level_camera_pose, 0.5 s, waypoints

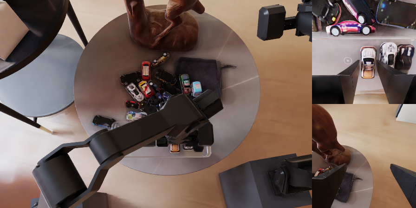R 285 464 389, -15 63 76, 98 1 19, 86. L 54 728 156, 1 100 0, 100 -1 1, 32. Camera 748, 0 94 35, 100 0 0
R571616347485563576598501519086 L514682289501600500600499501032

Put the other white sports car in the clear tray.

L513675289501600500600499501033
